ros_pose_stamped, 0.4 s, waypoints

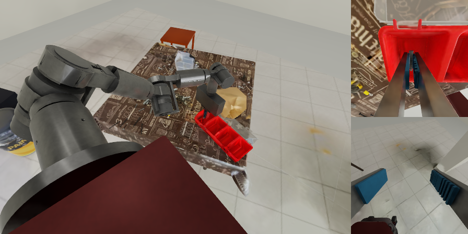R 519 -381 92, 73 -2 -68, -2 -100 0, 74. L 488 399 47, 2 0 -100, -2 -100 0, 5. Base. Head 52 53. Camera 27 64 747, 37 48 -79, 80 -61 0
right_pose: {position: {x: 0.5186, y: -0.3806, z: 0.0923}, orientation: {x: 0.917, y: -0.012, z: 0.398, w: 0.005}}
right_gripper: {position: 0.0740}
left_pose: {position: {x: 0.4882, y: 0.3993, z: 0.0471}, orientation: {x: 1.000, y: -0.009, z: 0.010, w: 0.001}}
left_gripper: {position: 0.0051}
base: {forward: 0.0000, left: 0.0000, turn_left: 0.000}
head: {pan: 0.914, tilt: 0.919}

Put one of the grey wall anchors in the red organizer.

right_pose: {position: {x: 0.5186, y: -0.3807, z: 0.0924}, orientation: {x: 0.917, y: -0.011, z: 0.398, w: 0.004}}
left_pose: {position: {x: 0.4877, y: 0.4024, z: 0.0245}, orientation: {x: 1.000, y: -0.008, z: 0.008, w: 0.001}}
left_gripper: {position: 0.0161}
head: {pan: 0.913, tilt: 0.919}
